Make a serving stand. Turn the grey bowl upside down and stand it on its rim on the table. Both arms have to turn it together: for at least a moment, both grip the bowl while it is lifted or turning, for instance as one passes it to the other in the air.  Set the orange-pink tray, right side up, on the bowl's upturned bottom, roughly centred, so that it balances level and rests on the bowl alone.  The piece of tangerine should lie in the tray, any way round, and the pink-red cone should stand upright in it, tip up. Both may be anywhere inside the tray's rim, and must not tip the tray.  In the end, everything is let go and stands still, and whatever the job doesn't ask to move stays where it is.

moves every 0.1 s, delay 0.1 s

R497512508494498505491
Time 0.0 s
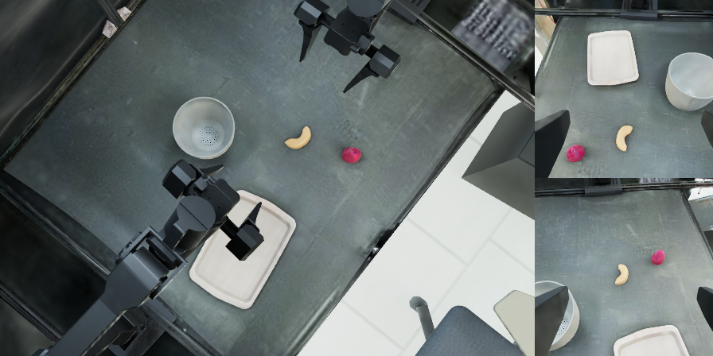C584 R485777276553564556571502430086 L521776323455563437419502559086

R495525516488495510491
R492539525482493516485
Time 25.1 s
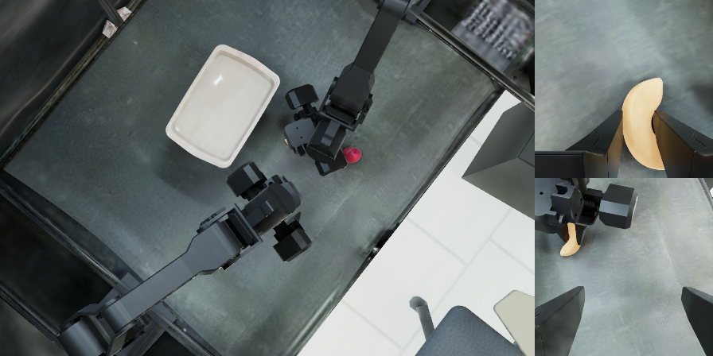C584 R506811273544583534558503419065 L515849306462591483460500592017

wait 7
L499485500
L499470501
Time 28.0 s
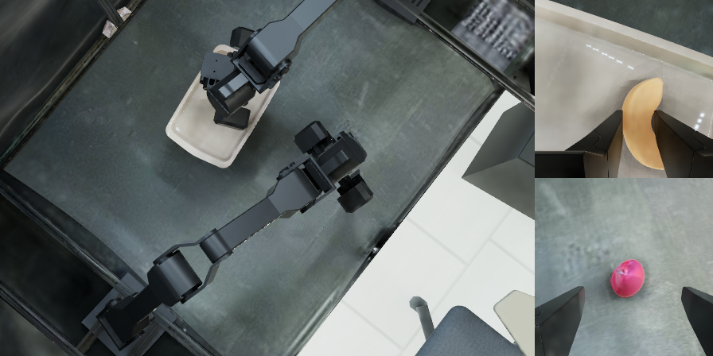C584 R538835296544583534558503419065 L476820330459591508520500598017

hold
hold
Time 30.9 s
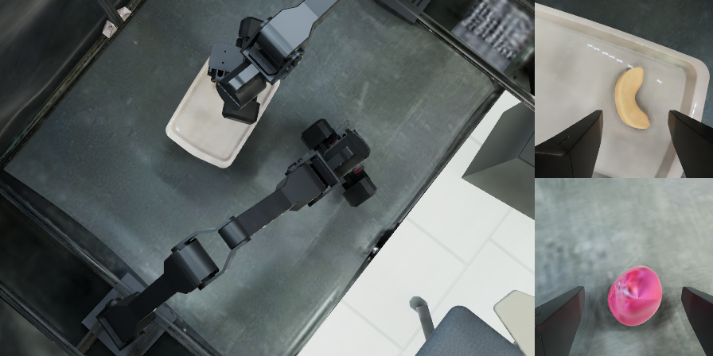C584 R542849299544583534558502419051 L484806332459591508520500598054

R501499500500500500475 L537488526500500500532
R499500500500500500494 L529491520500500500514
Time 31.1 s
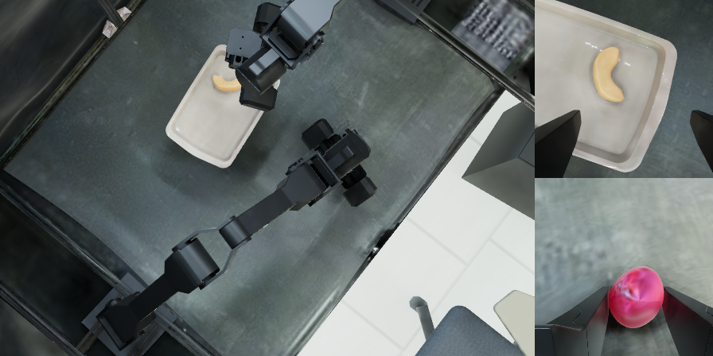C584 R542849299544583534558502419031 L492803338459591508520501598077

R500500500500500500495 L515495511500500500508
R500501500500500500495 L505499504
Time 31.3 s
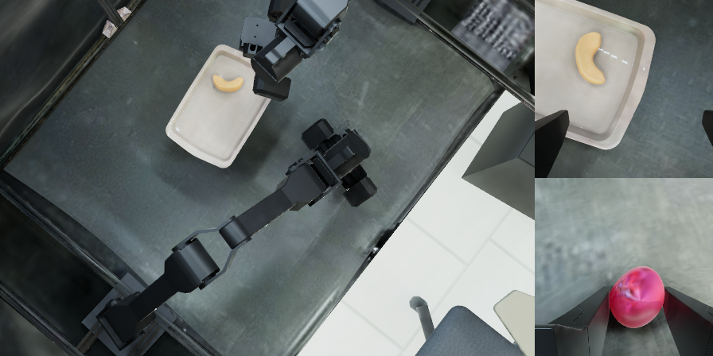C584 R542849299544583534558502419032 L496801340459591508520501598086

R500500501500499500505
hold
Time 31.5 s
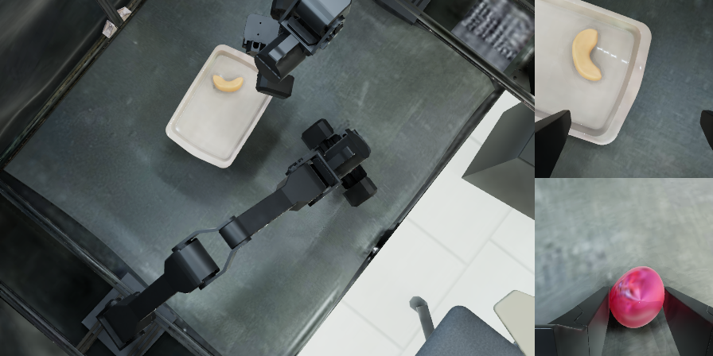C584 R542849299544583534558502419032 L496802341459591508520500598086

hold
hold
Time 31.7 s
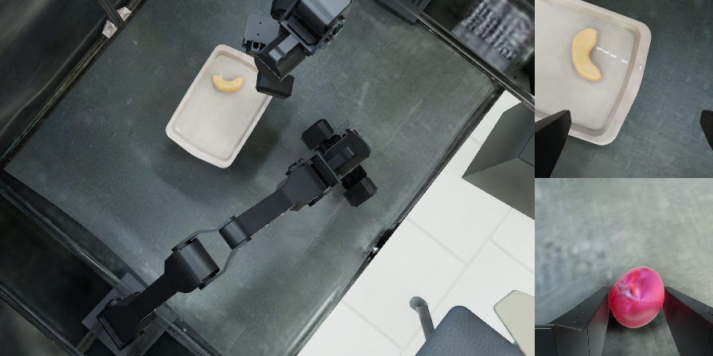C584 R542849299544583534559502419032 L496802341459591508520500598086

hold
R499485499500500499490
R498470499
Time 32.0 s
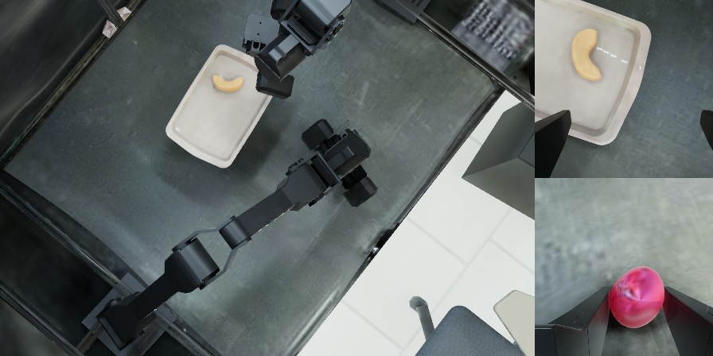C584 R542848299544583534559502419032 L496802341459591508520501598086

R489455494500499500490
R479449490500498500504
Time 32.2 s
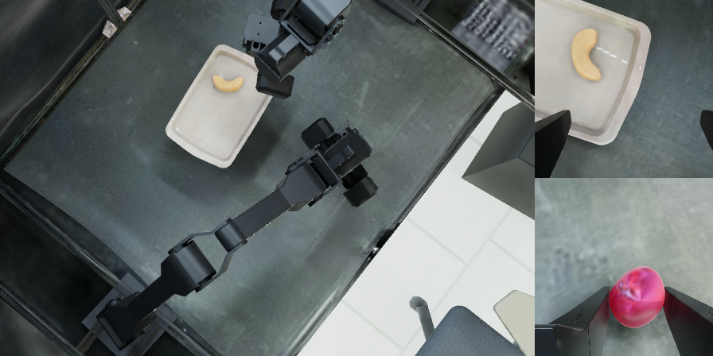C584 R541842298544583534559502419031 L496802341459591508520500598086

R471449486500497500500
R470451485500497500500
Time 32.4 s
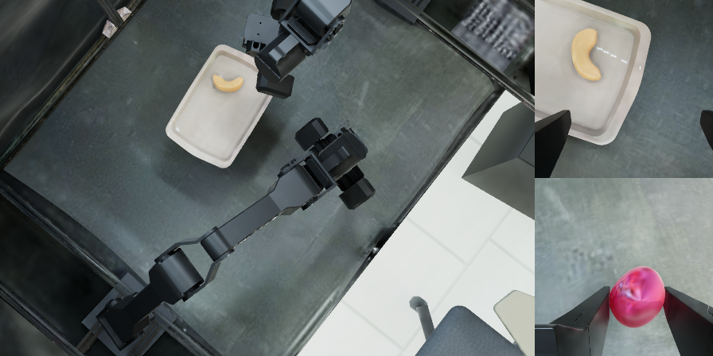C584 R537831296544583535560502420031 L496802341459591508520500598086

R464456487500496501500
R459459490500496501500
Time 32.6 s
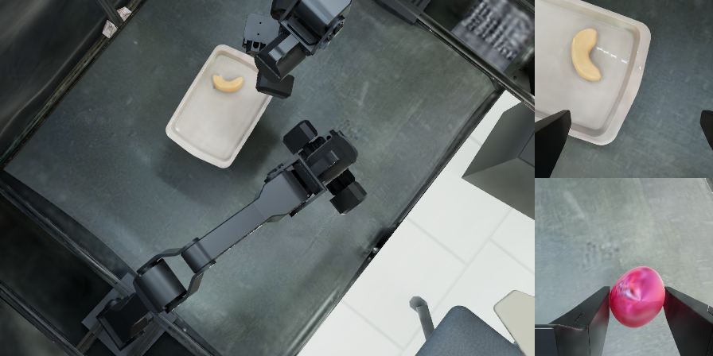C584 R529819293543583536562502422031 L496802341459591508520501598086

R452467496500496500500
R447475502500496500500
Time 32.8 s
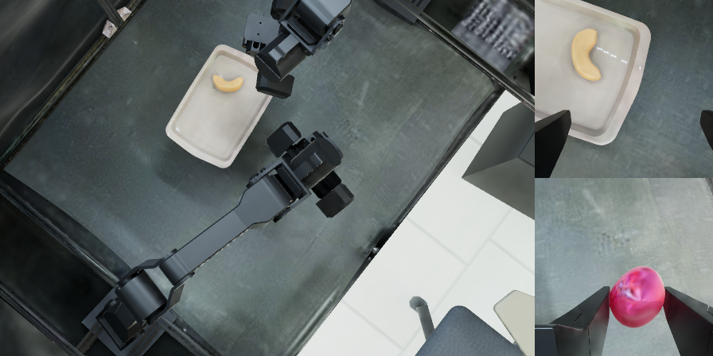C584 R522813292542583537564502423031 L496802341459591508520501598086

R443488509500496500500
R443495514500497500500
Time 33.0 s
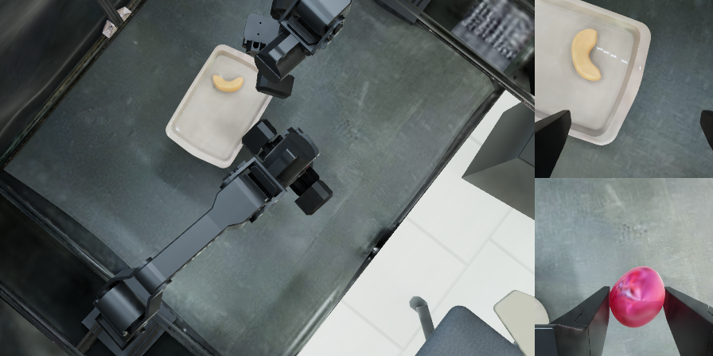C584 R508808294540583539567502426031 L496802341459591508520501598086

R445501522500497500500
R448502527500497500500
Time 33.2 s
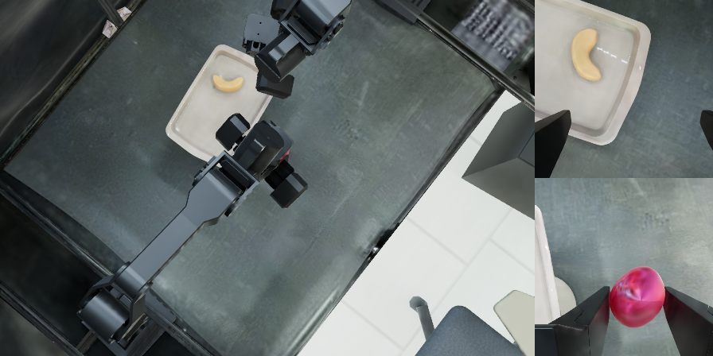C584 R499808297540583539569502427031 L496802341459591508520501598086

R455504536500496500500
R461506543500496500500
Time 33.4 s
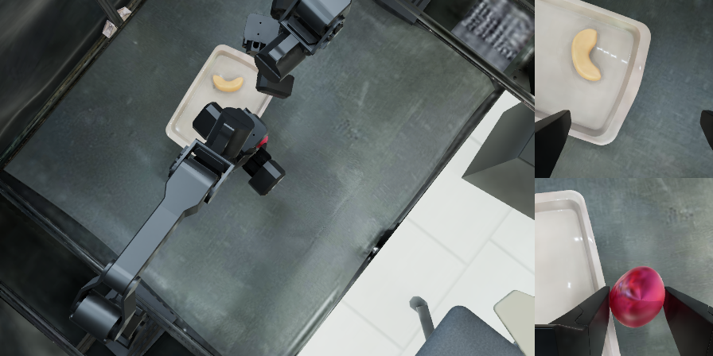C584 R487809306538583541571502430031 L496802341459591508520501598086

R473511538
R481515530500498500500
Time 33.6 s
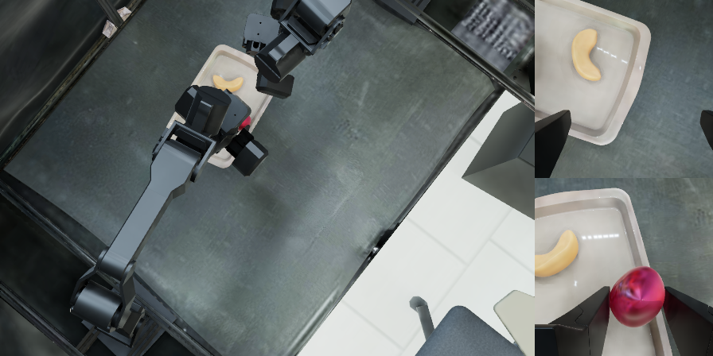C584 R482810312537583541573501431031 L496802341459591508520501598086

R491521515
R496524506
